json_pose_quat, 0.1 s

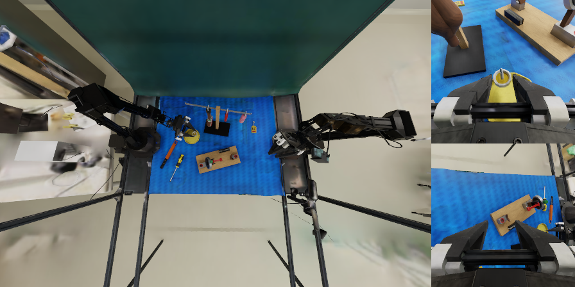R -96 -254 269, -48 54 -69, 19 84 51, 44. L 58 147 54, -28 -83 -49, -94 34 -2, 29. Camera -158 7 802, 20 0 -98, 1 -100 0
{"right": {"position": [-0.096, -0.254, 0.269], "rotation": [0.270, -0.021, -0.919, -0.286], "gripper": 0.044}, "left": {"position": [0.058, 0.147, 0.054], "rotation": [0.407, 0.492, -0.708, 0.300], "gripper": 0.029}}

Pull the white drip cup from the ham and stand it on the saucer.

{"right": {"gripper": 0.045}, "left": {"position": [0.051, 0.155, 0.050], "rotation": [0.407, 0.494, -0.712, 0.290], "gripper": 0.017}}
